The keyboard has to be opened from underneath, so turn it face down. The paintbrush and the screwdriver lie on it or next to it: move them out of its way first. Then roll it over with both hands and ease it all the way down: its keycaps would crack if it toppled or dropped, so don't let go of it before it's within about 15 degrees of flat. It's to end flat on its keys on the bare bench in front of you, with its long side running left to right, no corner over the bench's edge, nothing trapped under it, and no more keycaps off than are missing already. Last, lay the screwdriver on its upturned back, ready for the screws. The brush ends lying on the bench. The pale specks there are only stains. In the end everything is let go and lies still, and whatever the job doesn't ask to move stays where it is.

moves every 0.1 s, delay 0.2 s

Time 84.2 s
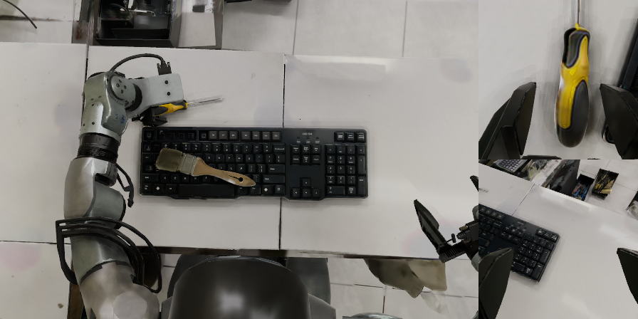C585 R575657256469558576593501537082e574654192 L465714297535594505517498401052e451654251

hold
hold
hold
hold
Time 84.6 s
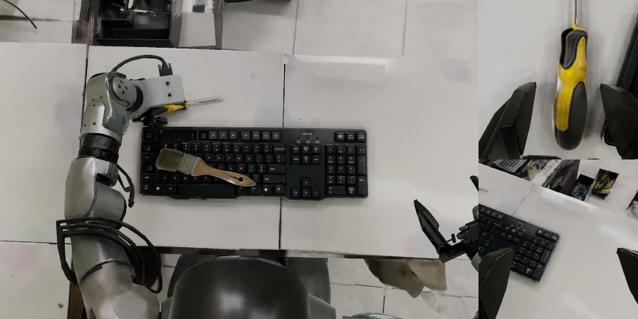C585 R575657256469558576593501537082e574654192 L466714297534594504517498401052e451654251

L500499500501500500460
L500499500501500500460
L500499500500500500462
L498500501500499501476
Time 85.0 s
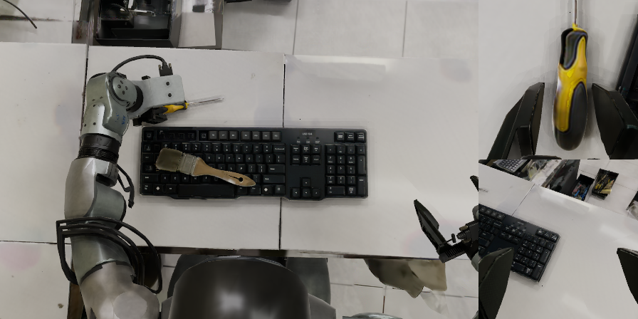C585 R575657256469558576593501537082e574654192 L466714297535594504516499401025e451654251

L498500500500499501476
L501500500500500500476
hold
hold
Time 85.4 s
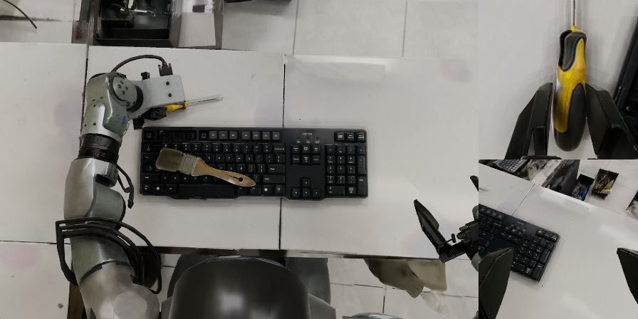C585 R575657256469558576593501537082e574654192 L466714297534594505517499401025e451655250

hold
hold
L500485500
L500470500
L495460497500499499490
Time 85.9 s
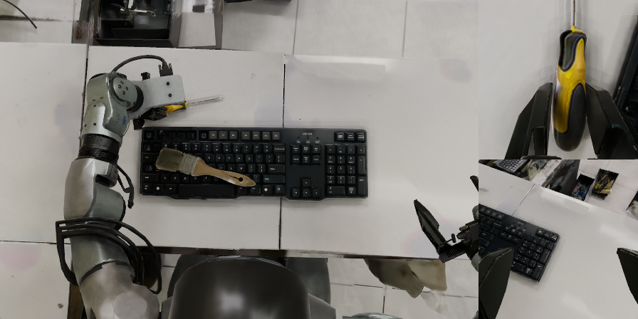C585 R575657256469558576593501537082e574654192 L465714297534594504517499401025e450654250

L489461493500498499490
L476475487500484498490
L466488484500471498490
L455495481501462497490
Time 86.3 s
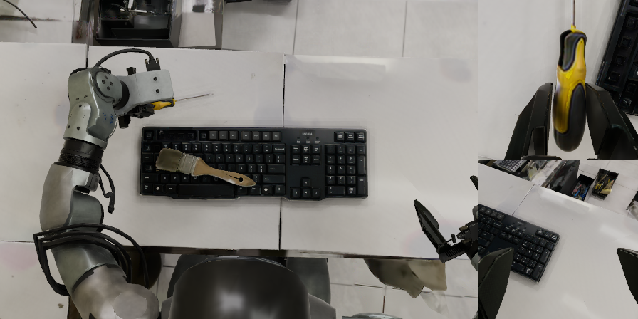C585 R575657256469558576593501537082e574654192 L460702295531595506520499402025e443651246

L449496480502461497490
L441496479503460498490
L441495481503460498490
L439494482504460499490
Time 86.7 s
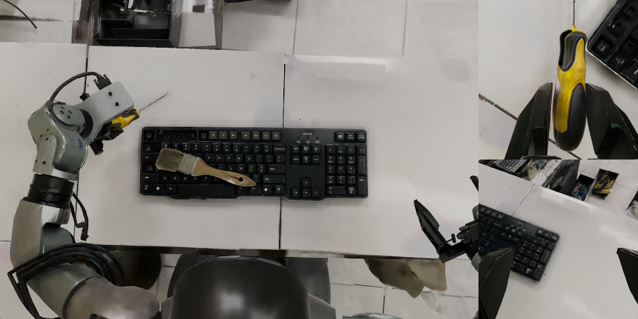C585 R575657256469558576593501537082e574654192 L441703284525595518563498423025e433652233

L439495481503460499490
L447496484503464500490
L457499487502468500490
L470511491501480500490
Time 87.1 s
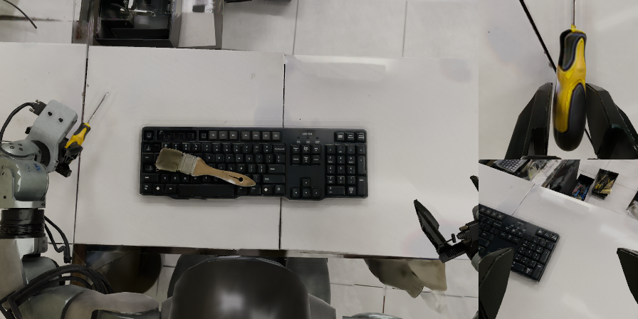C585 R575657256469558576593501537082e574654192 L421704276514595529591499459025e430652224

L479524491500490499490
L487525494500497500490
L491521496
L494515496
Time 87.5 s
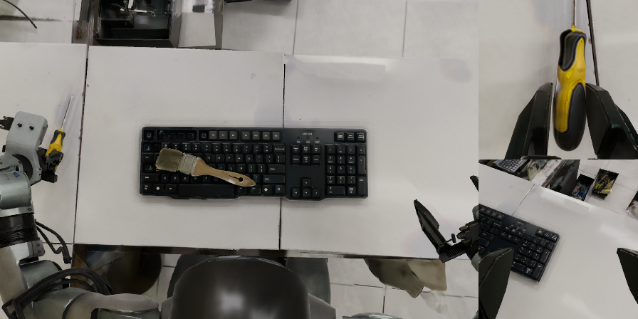C585 R575657256469558576593501537082e574654192 L415709274511594533597497475025e430654223

L495513496
L496508496
L496504497
L496502497
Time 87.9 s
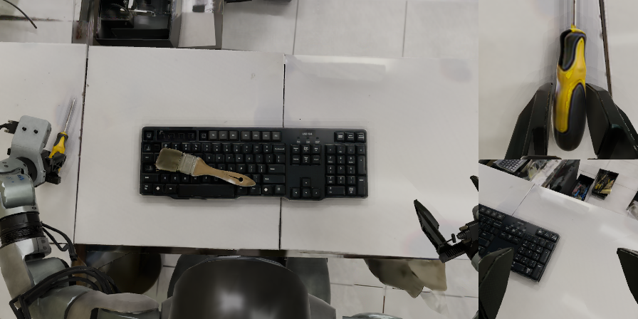C585 R575657256469558576593501537082e574654192 L414714274511594533597497475025e432656223

L497501496
L497501496
L497501497
L497500498
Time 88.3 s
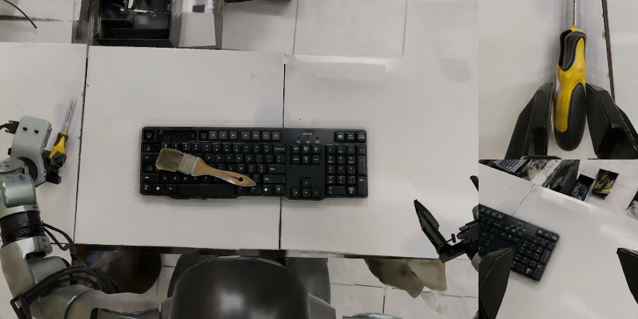C585 R575657256469558576593501537082e574654192 L414714274510594533597498475025e432656224

L497500498
L498500498
L498500498
hold
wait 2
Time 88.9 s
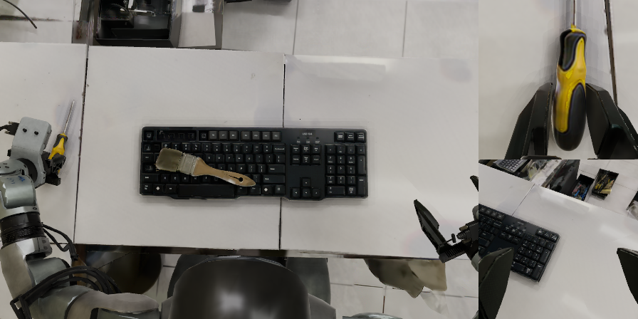C585 R575657256469558576593501537082e574654192 L414714273510594532597498475025e432656223

L500500500500500500540
L500500500500500500540
L500500500500500500533
L500500500500500500513
hold
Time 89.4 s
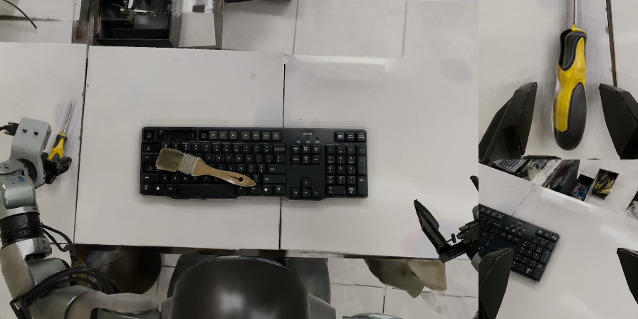C585 R575657256469558576593501537082e574654192 L413714273510594532597498475063e432656223

hold
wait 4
L500485500
L500470500
L512462501501502499500
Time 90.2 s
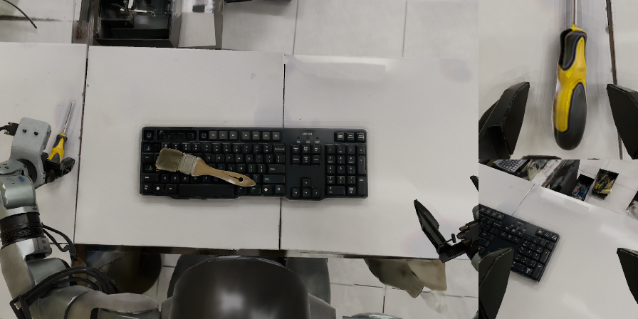C585 R575657256469558576593501537082e574654192 L413714273509594532597499475064e431656223

L525463501501503497500
L536475500501517497500
L540486499501529498500
L550495498501538498500
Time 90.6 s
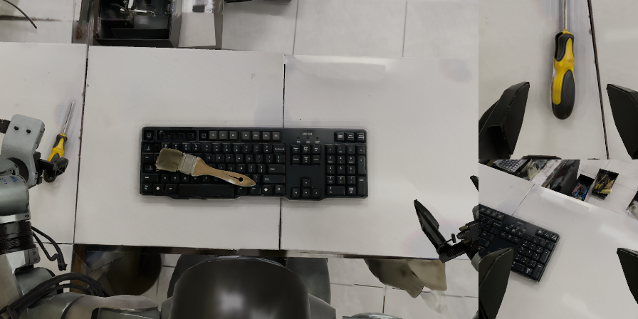C585 R575657256469558576593501537082e574654192 L417701272510595530595500470064e428651220

L558497497501541498500
L562498496501541498500
L562498494500541498500
L560498493500541499500
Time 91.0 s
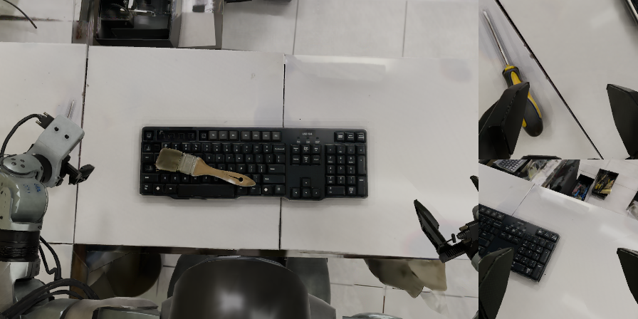C585 R575657256469558576593501537082e574654192 L432700272522594525576499435064e427649218

L560499492500541500500
L560501490500541500500
L559502488499541500500
L558502488498540500500
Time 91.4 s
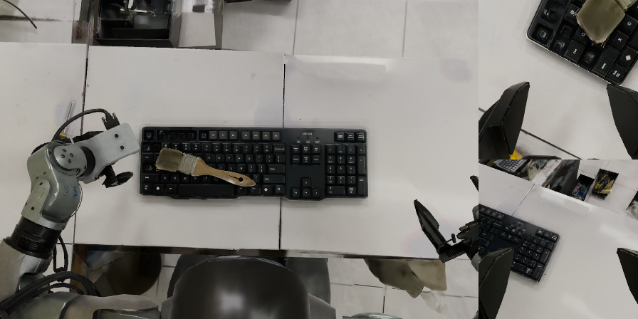C585 R575657256469558576593501537082e574654192 L453698271532594512536500407064e428648223

L557503487498539500500
L545504488498532500500
L534504489498525500500
L518503493499514500500
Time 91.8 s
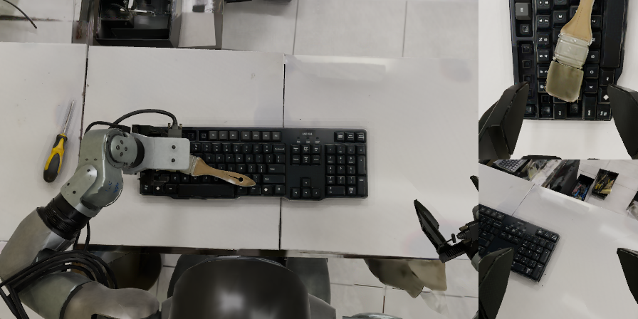C585 R575657256469558576593501537082e574654192 L472697270535594497491500400064e432650232

L510502496499507500500
L504500499
L505499500
L505499501
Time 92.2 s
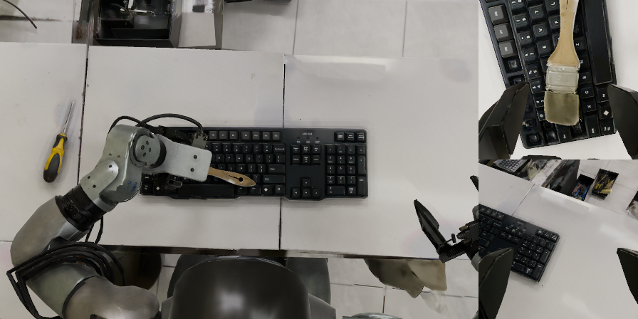C585 R575657256469558576593501537082e574654192 L478698267532594490474498403064e435652236

L505498501
L503498501
hold
hold
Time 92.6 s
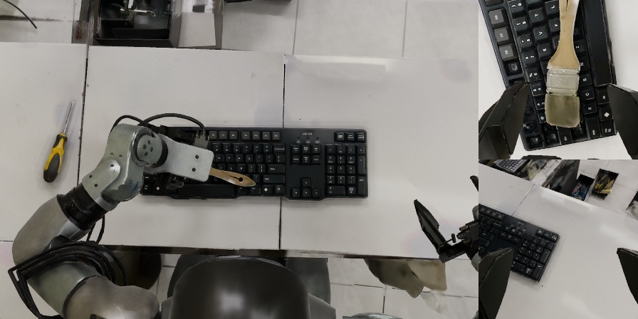C585 R575657256469558576593501537082e574654192 L479698268533594490474499404064e435653237

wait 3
L500509501
L500519502
L498525502
L497524501
L497521500
